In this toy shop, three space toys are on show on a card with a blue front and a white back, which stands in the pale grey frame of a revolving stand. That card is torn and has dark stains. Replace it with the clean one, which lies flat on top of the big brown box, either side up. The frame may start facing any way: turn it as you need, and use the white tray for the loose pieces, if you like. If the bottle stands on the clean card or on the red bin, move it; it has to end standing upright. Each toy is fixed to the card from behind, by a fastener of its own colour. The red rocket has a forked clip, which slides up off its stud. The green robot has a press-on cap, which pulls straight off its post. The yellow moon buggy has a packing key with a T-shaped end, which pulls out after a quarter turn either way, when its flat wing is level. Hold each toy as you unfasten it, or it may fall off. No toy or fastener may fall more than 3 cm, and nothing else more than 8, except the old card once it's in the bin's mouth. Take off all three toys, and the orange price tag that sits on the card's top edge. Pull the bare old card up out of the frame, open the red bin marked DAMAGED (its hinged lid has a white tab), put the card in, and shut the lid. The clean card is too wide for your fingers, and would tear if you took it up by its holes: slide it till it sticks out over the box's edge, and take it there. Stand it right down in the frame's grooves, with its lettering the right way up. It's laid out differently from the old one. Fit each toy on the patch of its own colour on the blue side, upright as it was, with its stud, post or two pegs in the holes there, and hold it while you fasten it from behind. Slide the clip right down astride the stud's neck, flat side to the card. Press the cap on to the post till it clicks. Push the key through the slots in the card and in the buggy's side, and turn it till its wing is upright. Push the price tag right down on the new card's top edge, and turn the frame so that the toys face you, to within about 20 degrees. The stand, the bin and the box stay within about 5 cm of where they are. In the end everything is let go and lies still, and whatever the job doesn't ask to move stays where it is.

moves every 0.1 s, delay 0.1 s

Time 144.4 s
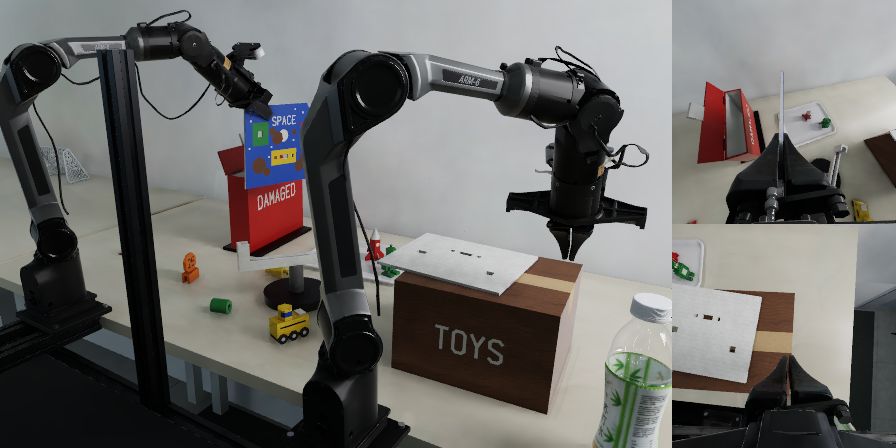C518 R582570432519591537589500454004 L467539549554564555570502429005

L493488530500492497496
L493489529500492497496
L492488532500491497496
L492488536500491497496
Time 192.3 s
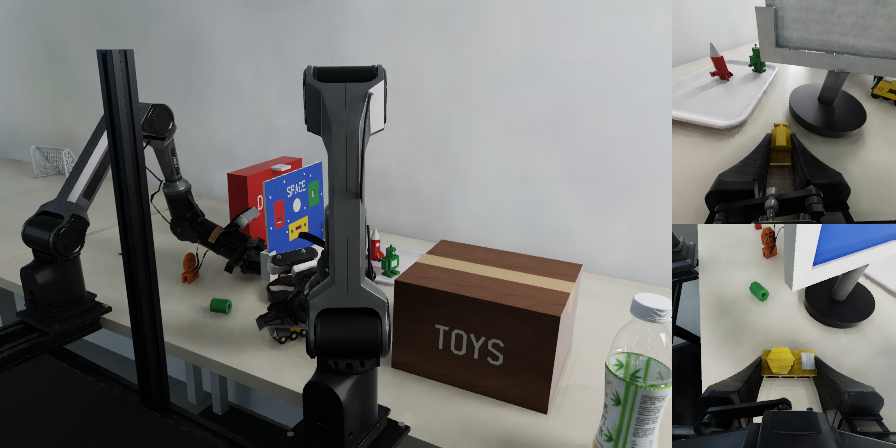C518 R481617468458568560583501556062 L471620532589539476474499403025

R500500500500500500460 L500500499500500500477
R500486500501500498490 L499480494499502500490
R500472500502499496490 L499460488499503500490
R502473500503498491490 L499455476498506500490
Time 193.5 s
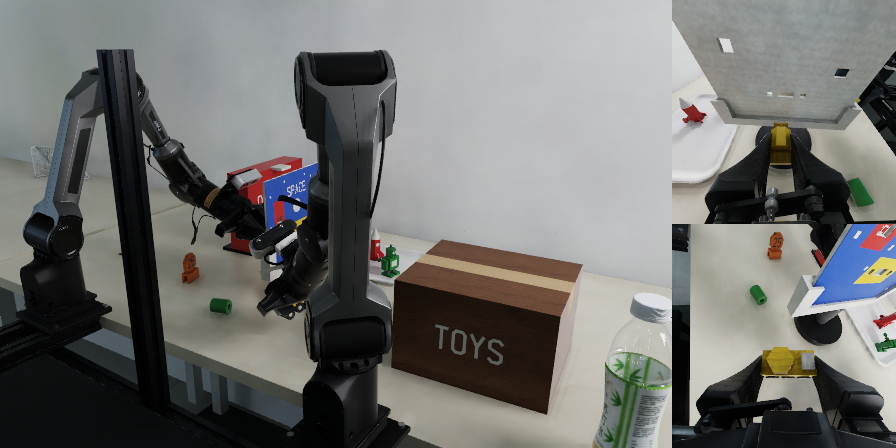C518 R483605471474571565571469563062 L473594515583540460457500410025

R516488514496501486490 L506479493499504499490
R520486520492503486490 L501489495
R523484524489504489490 L499493496
R519489518490503494490 L499493497
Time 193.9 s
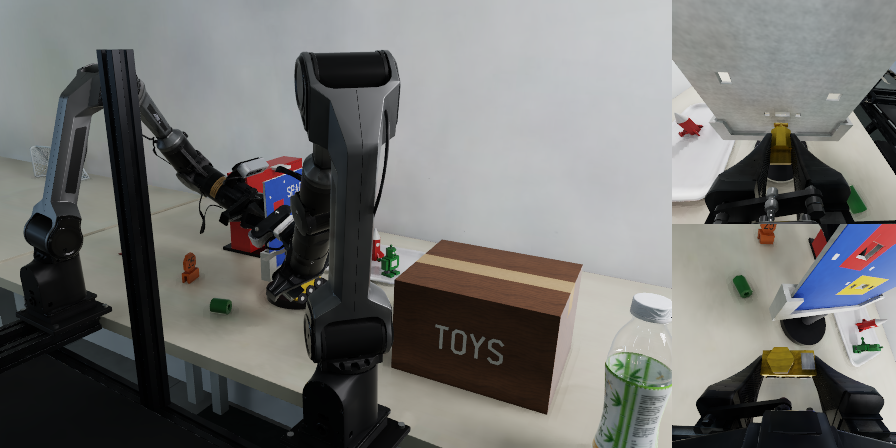C518 R487600478486577563565459564062 L475590513581540457453500411025

R518492517487502497490 L499493497
R513496511489501500490 L499493496
R514492517488500504490 L499494497
R516489522487498509490 L499496499
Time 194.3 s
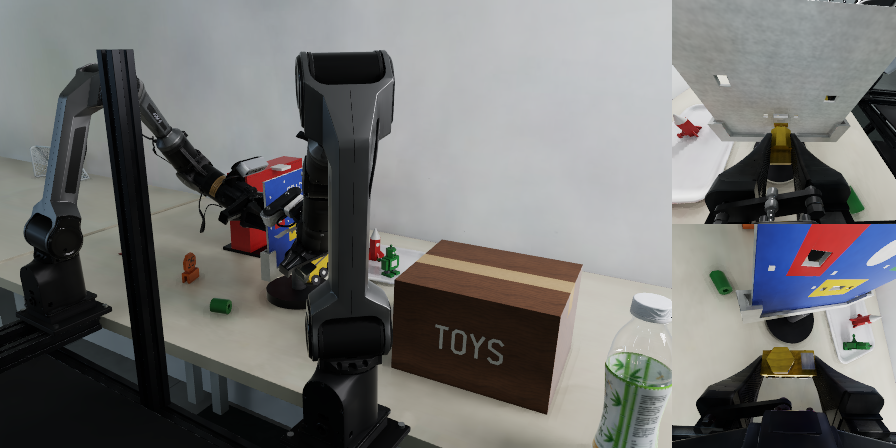C518 R492597485490583554565464567062 L475589513581539456453499412025

R512490518489498509490 L500498500
R506489518492494513490
R504489519493491517490
R500488520495488520490
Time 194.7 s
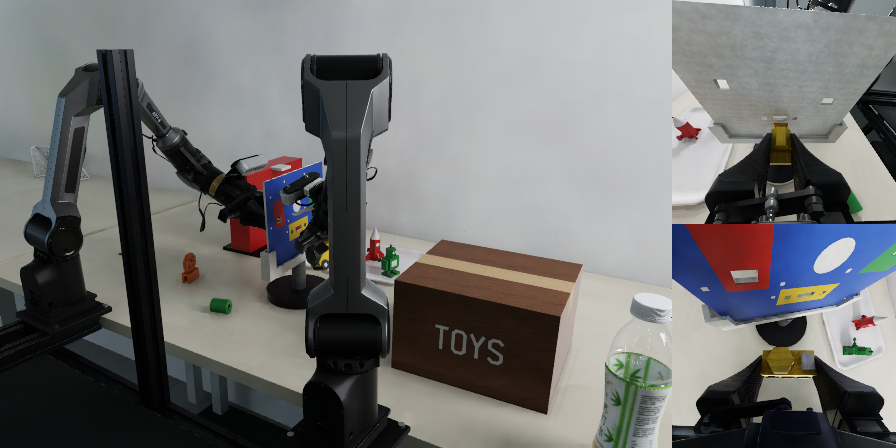C518 R496593493479587545566478572062 L475588512581538456452499412025

R496487518498486522490
R490488514500485522490
R487490510501485521490
R488492504501488515490
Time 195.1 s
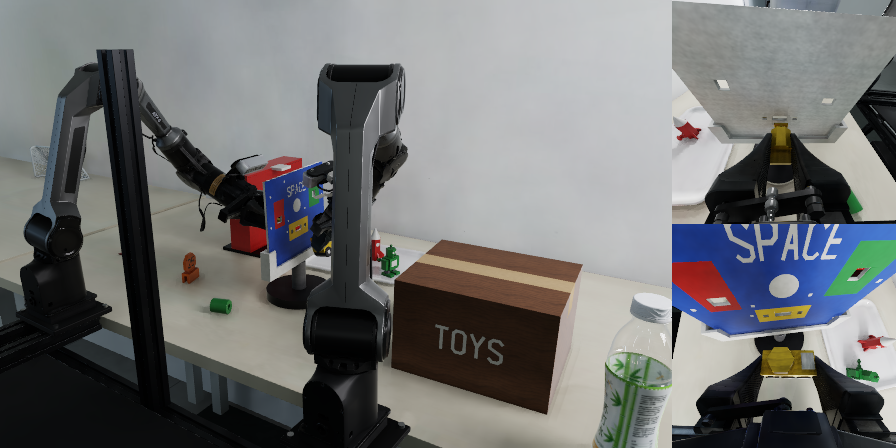C518 R496590501455580540560493580062 L475588512581538456452499412025

R488493502501491511490
R488494501501494508490
R488494501501495508490
R488495501500495507490
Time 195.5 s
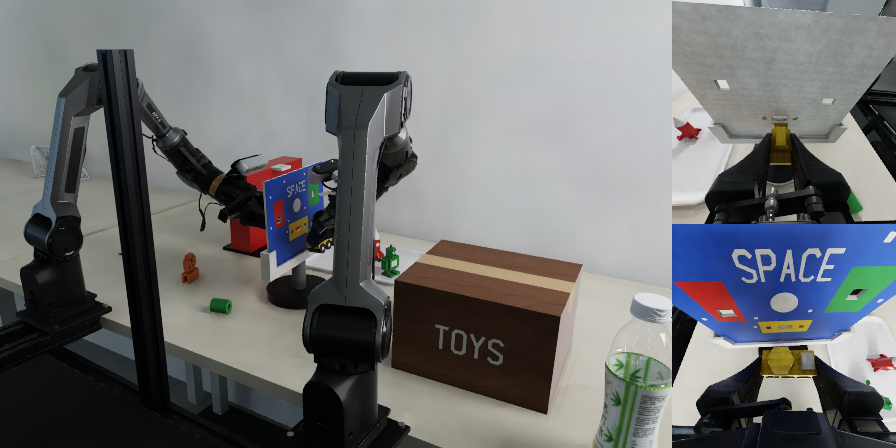C518 R493590503444574538553497585062 L475588512581538456452499412025

R488494501500495507490
R488494501500495507490
R488494500500496506490
R491495498500497505490
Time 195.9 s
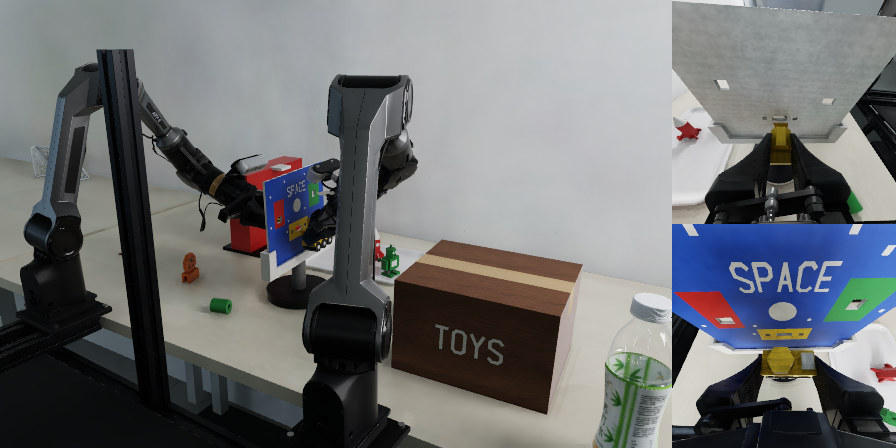C518 R491589505439571537551499586062 L475588512581538456452499412025

R493495497500497504490
R494495496499497503490
R494495495499497503490
R495495495499498503490
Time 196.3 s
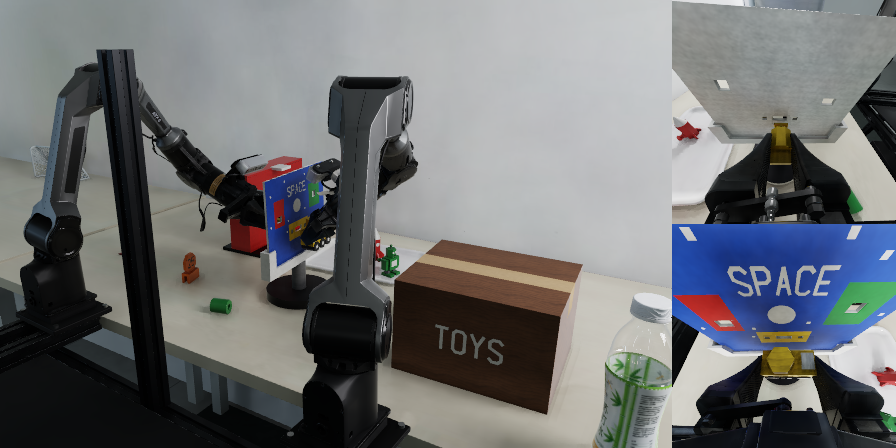C518 R491589506438569537550499586062 L475588512581538456452499412025

R495495495499498503490
R496496496
R497497498
R499498499
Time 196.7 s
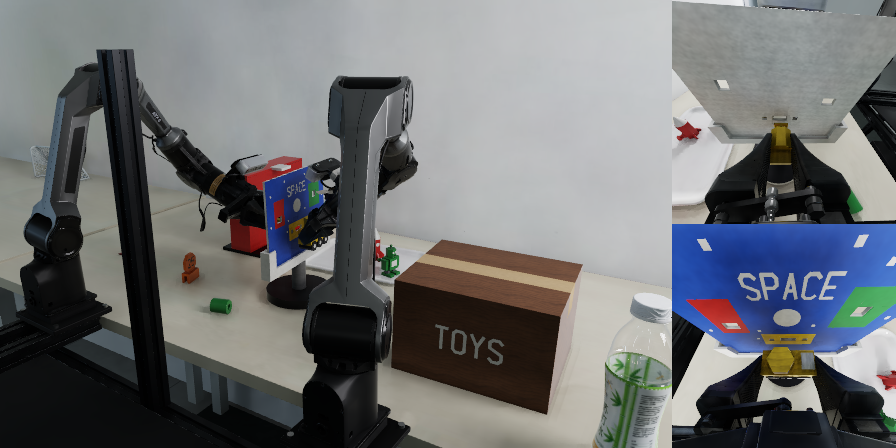C518 R489589505436568535549501587062 L475588512581538456452499412025

R500498500
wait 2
R498497502 L501500500
R495496503 L502500500
R494496504 L503500500
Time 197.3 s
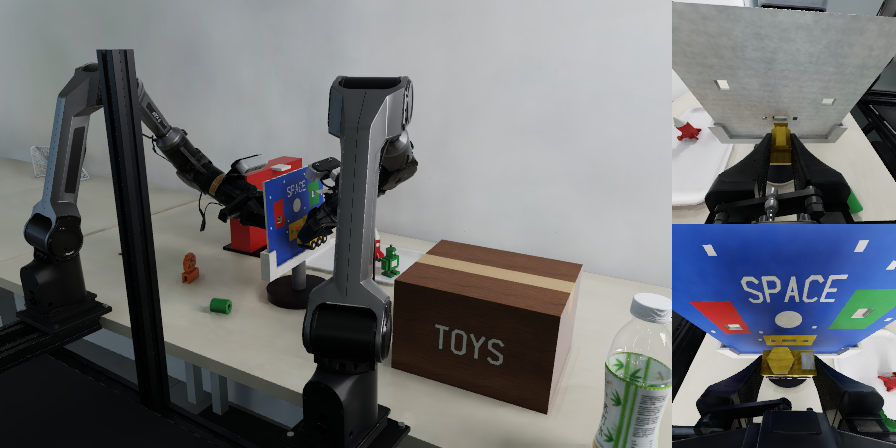C518 R489588505435568535548501588062 L475588513581538456452500412025

R494496504 L503500499
R496497503 L502501499
R499499502 L501502499
hold
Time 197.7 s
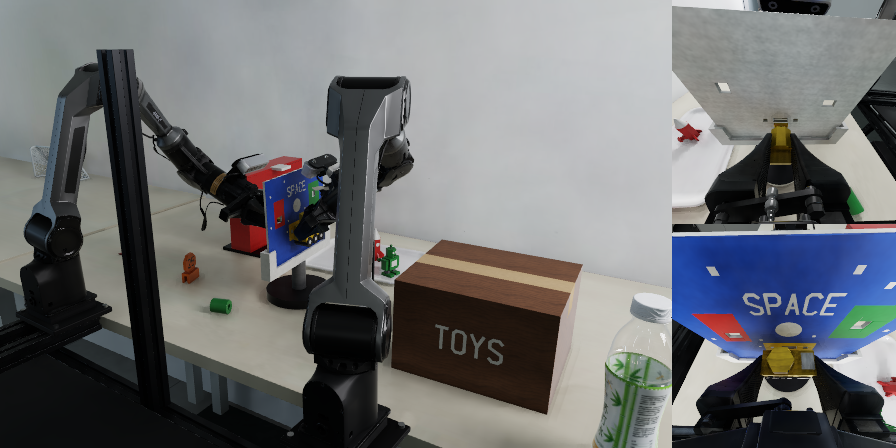C518 R487587506435568535548501588062 L475587512581538456452500412025

hold
hold
hold
hold
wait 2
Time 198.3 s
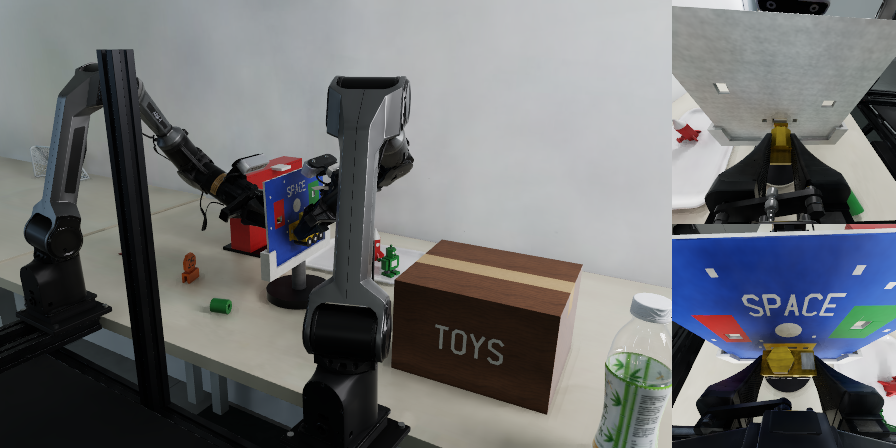C518 R487587506435568535548501588062 L476587512581538455452500412025

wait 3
R501501502
R501503502
R501503501
R500503500
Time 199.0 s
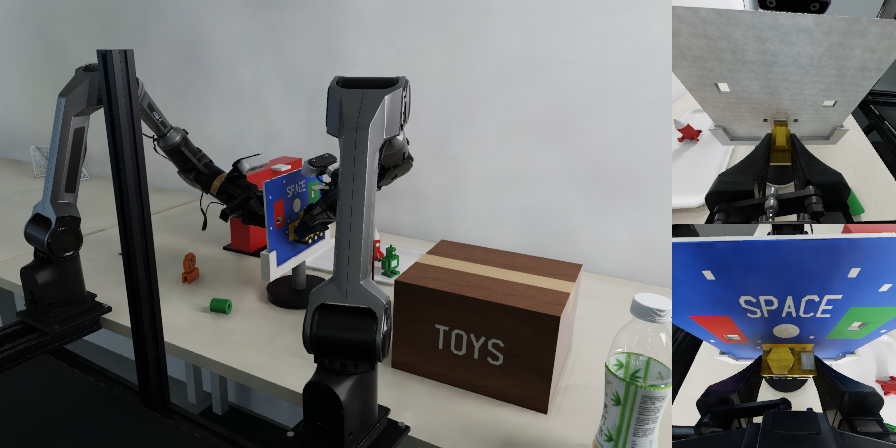C518 R487587506436568535549501587062 L476587512581538456452500412025

R499503501
R498503501
R498503501
R498504501
R497503501
